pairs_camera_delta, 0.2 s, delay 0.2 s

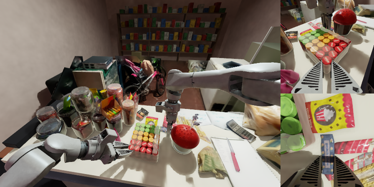R 193 244 749, 6 85 52, 42 -49 76, 38. L -59 290 588, 63 34 70, 53 46 -71, 25. Base. Camera 627, 0 -84 -54

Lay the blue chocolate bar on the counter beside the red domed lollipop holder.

R: position x=-11 y=-33 z=-7 rotation rx=-0.8 ry=+0.3 rz=+0.0 grip=-4 | L: position x=-3 y=-17 z=-9 rotation rx=+0.4 ry=-0.4 rz=+0.1 grip=-5
